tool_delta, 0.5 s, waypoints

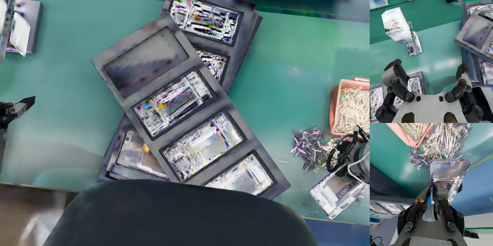R 319 907 74, -5 100 3, 62 6 -78, 3. L -344 821 216, 28 60 75, 93 2 -36, 120. Camera 1056, 0 99 17, 100 0 0

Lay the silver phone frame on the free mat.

R490522545493504572497
